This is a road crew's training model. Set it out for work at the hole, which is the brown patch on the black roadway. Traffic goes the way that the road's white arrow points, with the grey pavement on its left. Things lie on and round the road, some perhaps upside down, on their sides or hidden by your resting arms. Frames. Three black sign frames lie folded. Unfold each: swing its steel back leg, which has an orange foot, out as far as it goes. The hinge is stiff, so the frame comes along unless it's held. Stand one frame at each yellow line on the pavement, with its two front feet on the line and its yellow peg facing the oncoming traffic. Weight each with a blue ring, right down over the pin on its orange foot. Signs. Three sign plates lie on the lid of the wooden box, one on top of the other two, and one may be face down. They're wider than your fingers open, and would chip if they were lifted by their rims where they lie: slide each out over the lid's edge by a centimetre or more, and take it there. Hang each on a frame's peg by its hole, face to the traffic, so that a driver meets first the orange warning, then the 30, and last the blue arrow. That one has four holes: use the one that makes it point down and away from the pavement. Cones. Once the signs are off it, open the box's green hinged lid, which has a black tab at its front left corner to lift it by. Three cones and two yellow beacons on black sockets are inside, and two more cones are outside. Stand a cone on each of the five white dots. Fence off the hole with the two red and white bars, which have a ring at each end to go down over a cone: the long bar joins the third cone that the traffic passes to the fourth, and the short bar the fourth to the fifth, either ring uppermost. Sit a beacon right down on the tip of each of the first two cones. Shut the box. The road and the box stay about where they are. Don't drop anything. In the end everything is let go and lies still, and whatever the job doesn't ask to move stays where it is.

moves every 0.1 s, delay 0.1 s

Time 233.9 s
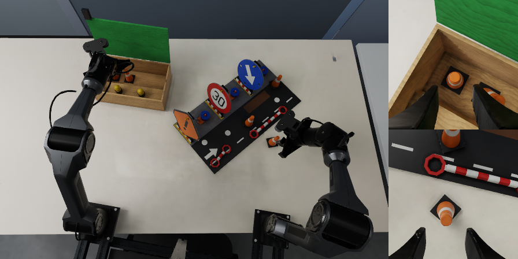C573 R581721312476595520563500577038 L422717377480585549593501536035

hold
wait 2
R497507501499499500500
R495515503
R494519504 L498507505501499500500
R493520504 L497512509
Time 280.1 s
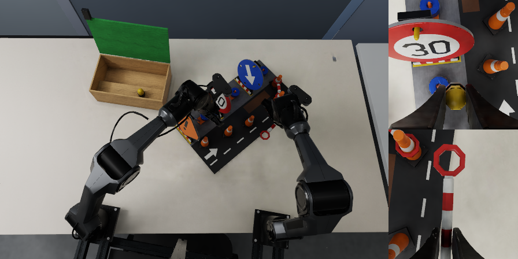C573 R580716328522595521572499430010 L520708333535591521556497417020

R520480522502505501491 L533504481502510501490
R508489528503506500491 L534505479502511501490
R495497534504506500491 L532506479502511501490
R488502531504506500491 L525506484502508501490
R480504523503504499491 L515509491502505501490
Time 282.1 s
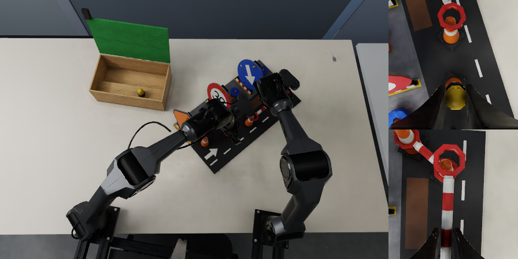C573 R574721345525594521564500423010 L537715322539591517541500409020

R496496502
R497496501
R498498500
hold
hold
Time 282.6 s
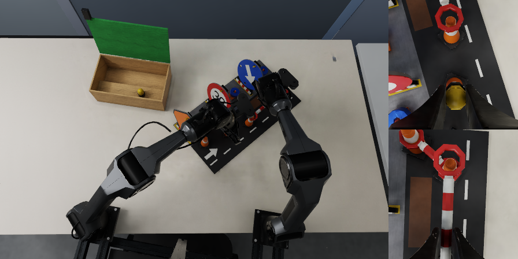C573 R573720346525594522564501423010 L537715323539591517541500409020

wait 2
L499501501
L498503503
L499504502499501500490
L499505502
L499505502
L499505502
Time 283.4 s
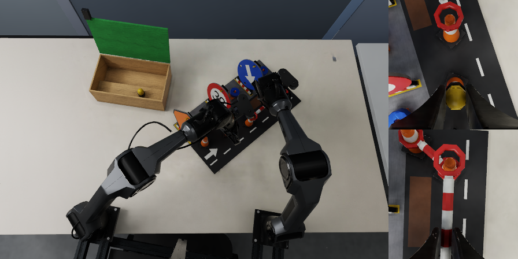C573 R573720346525594522564501423010 L537716323538591517539501408020

L500507501
L500509501
L500510501
L500508501
L500505501
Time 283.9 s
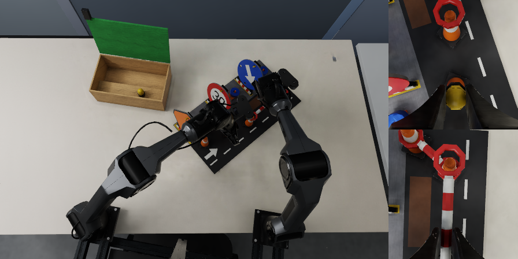C573 R573720346525594522564501423010 L537719323538591517539501408020

hold
hold
hold
hold
hold
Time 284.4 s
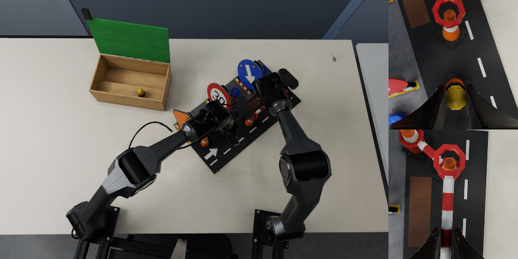C573 R573720346525594522564501423010 L537720323539591517539500408020

hold
hold
hold
L499500500500500500522
L500500500500500500522
L499500500500500500517
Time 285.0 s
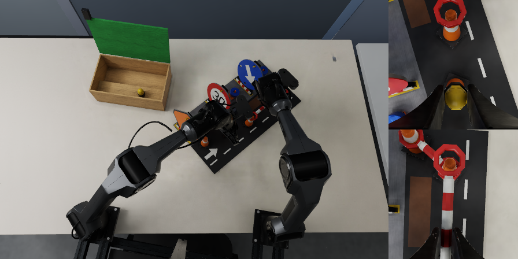C573 R573720346525594522564501423010 L537720323539591516540499408031

L500499499
hold
L501498500
L501497500
L495486499
L489475497501499500500
L479467502501496501500
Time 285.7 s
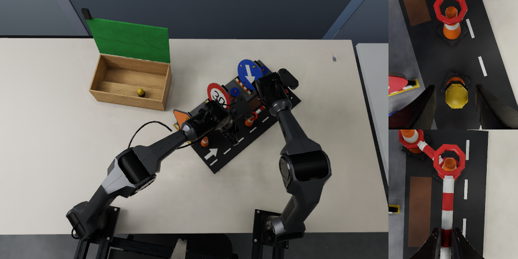C573 R573720346525594522564501423010 L536719323539591516540499408041

L470465507500493501500
L470473509499492502500
L466482514499489503500
L463488517498487504500
L459490520498486504500
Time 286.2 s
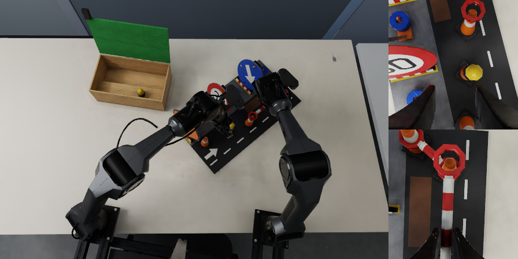C573 R573720346525594522564501423010 L528708326538590520547499412041

L469492515499490503500
L468493515499489503500
L465494515498488503500
L459494518497486503500
L467495514498489503500
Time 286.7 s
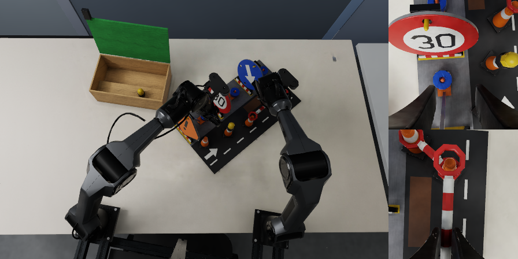C573 R573720346525594522564501423010 L515705334532592524562498422041

L466497513498489503500
L463497513498488503500
L458497515498485503500
L467497511498488502500
R501501500 L466498511498488502500
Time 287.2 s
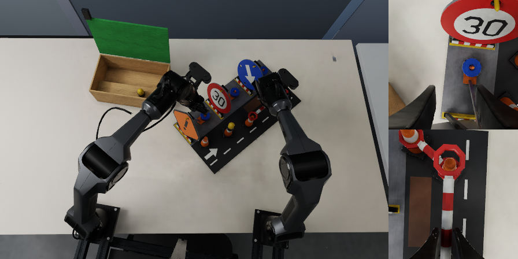C573 R573720346525594522564501423010 L501705342526593527575498433041

R502502500 L463499510498488502500
R503503500 L456500512498486503500
R503503500 L466499509498489503500
R502505499 L466499509498488502500
R502507499 L462500508498487502500
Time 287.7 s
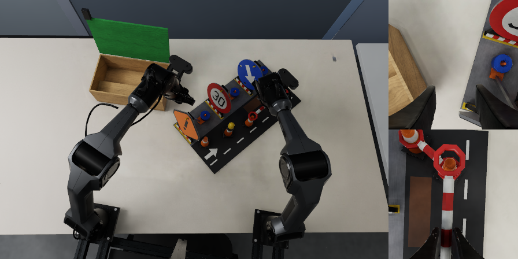C573 R573720346525594522564501423010 L488705347521594528584497446041

R502509499 L455501509498485502500
R502508500 L466500507499489502500
R502509500 L466501507499489502500
R502510500 L463503507499488502500
R502512500 L457504508498485502500
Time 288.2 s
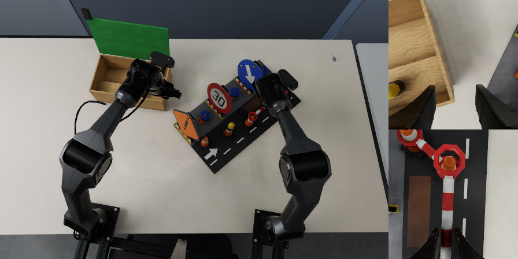C573 R573721345525594522564501423010 L474707350515595528592497461041

R502511500 L467502507499489502500
R503514500 L470503506500490502500
R503516500 L472505504500491502500
R503517499 L473506504499491502500
R503517499 L473504504500492502500
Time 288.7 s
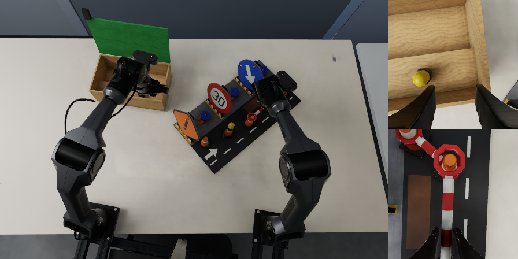C573 R573723345525594522564501423010 L461710353509596527597497475041

R503514500 L480502503500494502500
R503514500 L485503502500496502500
R503514500 L487503502500496502500
R503514499 L488504502500497502500
R503514499 L488505502500497502500
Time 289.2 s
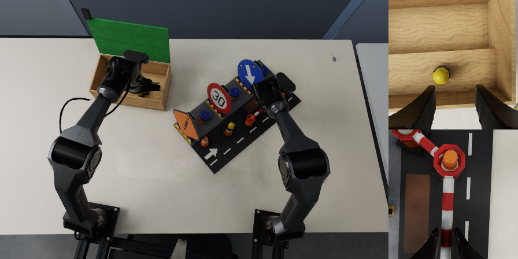C573 R573726345525594522564501423010 L455711354507596527598498482041

R503513499 L489505501500497502500
R503513500 L489506501500497502500
R503513499 L489506501500497502500
R503511499 L491504501
R503510499 L494502501
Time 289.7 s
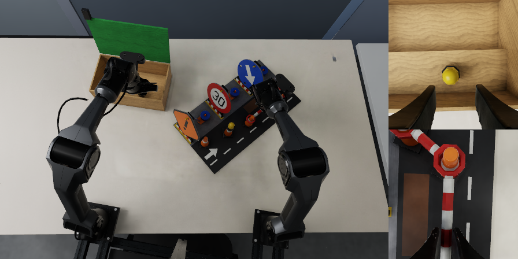C573 R573728345525594522564501423010 L452713354505596527599499485041

R503509499 L495501500
R503508499 L496501500
R503508499 L496501500
R503508499 L496500500
R503507499 L497501500
R502504499 L498500500
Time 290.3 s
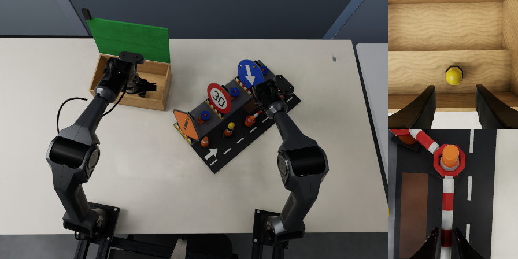C573 R573730345525594522564501423010 L451714354504596527599500486041

hold
hold
hold
R501500500499501500514
R501500500499501500511
R500500500500500500507
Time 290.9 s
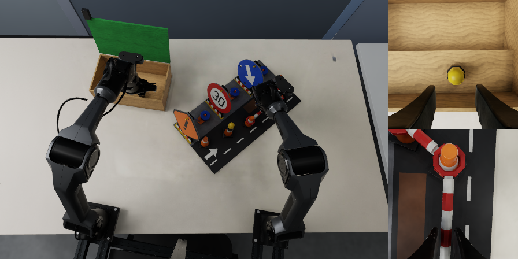C573 R573731345525594521564500423016 L450714354503596528599500486041

R499498502
R499498502
R499498500
R497485497
R494472494501500501500
R502462491504500502500
R511459489507500504500
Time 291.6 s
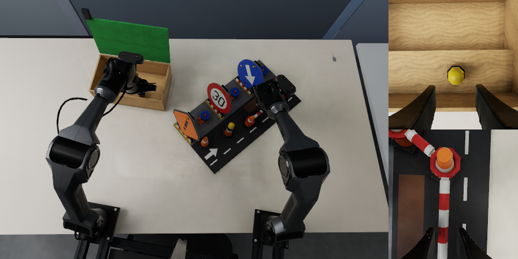C573 R574727344526594522563501422020 L450714354503596528599500486041

R512468489507499504500
R519475485507499503500
R522477484509499503500
R524476484510499503500
R525475483512499503500
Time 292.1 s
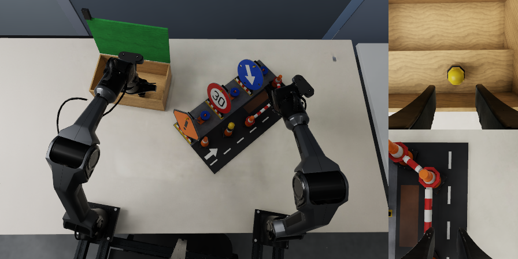C573 R580714340523592531562511422020 L450714354503596528599500486041

R524475481513499502500
R522477480513499502500
R522477478513499501500
R521478476514499500500
R520479476514500499500
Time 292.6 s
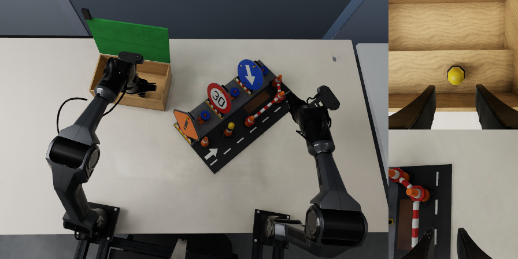C573 R593703330521585548561527425020 L450714354503596528599500486041

R517482477513500498500 L500507502
R514485479512500498500 L501513504
R511487482511499498500 L501516505
R508489486509499498500 L501518505
R504493492506499498500 L501515503
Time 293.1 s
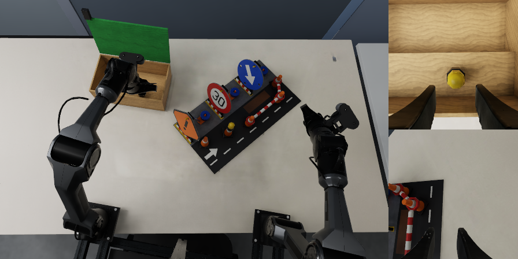C573 R600696320524577559560536429020 L450715355504596528599500486041

R502495494505499498500 L501514503
R502496494505499499500 L500514503
R503495494505499498500 L500515503
R503495495504499498500 L500515503
R502496495504499498500 L500515503
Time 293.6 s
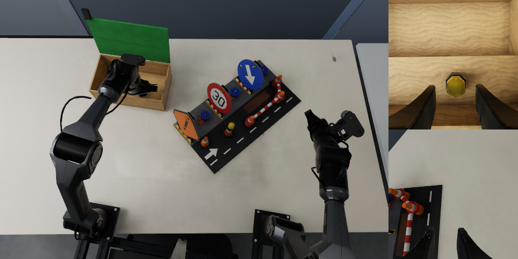C573 R603694316527572564560540431020 L451720356504596528599500486041

R502496495504499499500 L501514503
R501496495504499499500 L501514502
R500497498503499499500 L500511501
R499498500 L500508500
R499499501 L500506500
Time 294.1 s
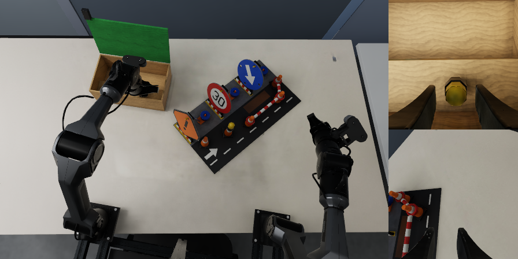C573 R604693314528569566561541432020 L451723357504596528599500486041

R499499501 L500506500
R499499501 L500506500
L500505500
L500504500
L500503500
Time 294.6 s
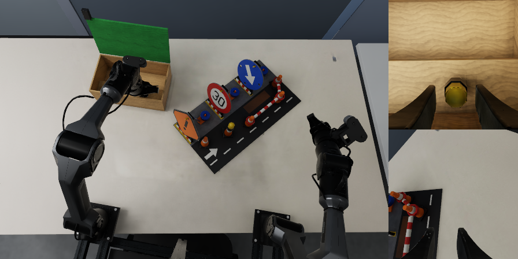C573 R604692314528568567561541433020 L451724357504596528599500486041

hold
hold
hold
hold
L500500500500500499460
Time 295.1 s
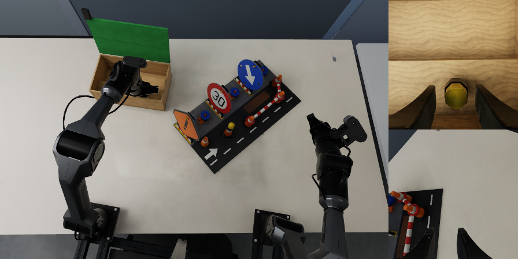C573 R604692314527568568561542433020 L451724357503596528599500486041

L500500500500500499460
L500500500500500500475
L500499500500500500481
L500499500500500500481
L500499500500500500481
L502483501500501499490
L504465501501501499490
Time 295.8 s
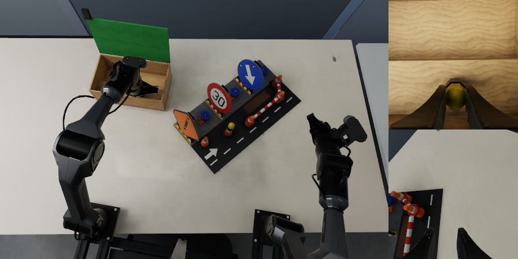C573 R604692314527568568561542433020 L451724357503596528599500486020

L512449504504506499490
L521439506508510498490
L532439504510516497490
L541443500510520498490
L546452492508523499490
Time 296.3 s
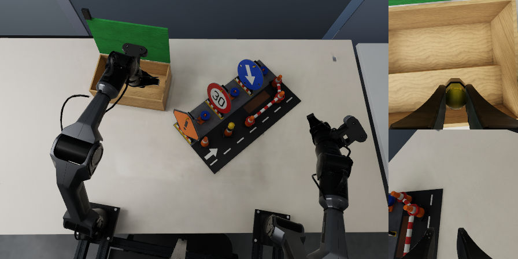C573 R603692314527568568561542433020 L455707361508594534597501477020

L547458487507525500490
L545465483507525500490
L544468481506525500490
L532476485504517500490
L532478483504518500490
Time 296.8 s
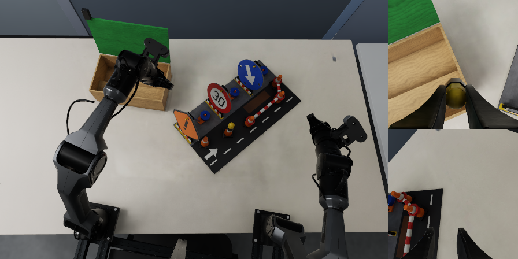C573 R603692314527568568561542433020 L472695357519591538585504447020

L535478479504520500490
L528481483504516500490
L531482479504518500490
L533483476504520501490
L537485471504524502490
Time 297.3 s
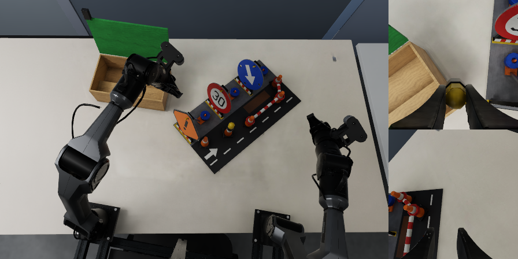C573 R603692314527568568561542433020 L483691351526589536571508430020

L540488467503526502490
L539492464502526502490
L537495463501526502490
L535497462501525503490
L533500461501525503490
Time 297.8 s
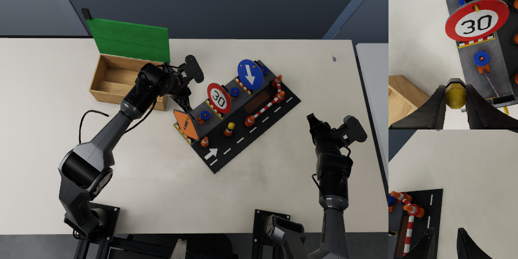C573 R603692314527568568561542433020 L496689342533589531546513412020

L531504459500526503490
L530507459500526503490
L527512459499525504490
L525516460498524504490
L518512470498518503490
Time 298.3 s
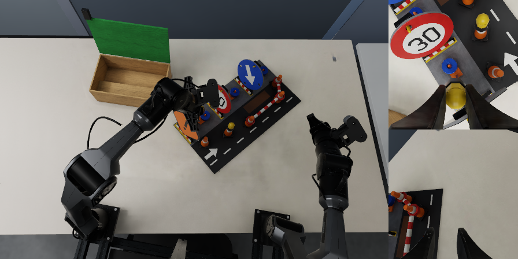C573 R603692314527568568561542433020 L509694326537591518510515402020

L514517472496516503490
L511525471495515504490
L509527473494514505490
L508528476494512505490
L506525481494509504490
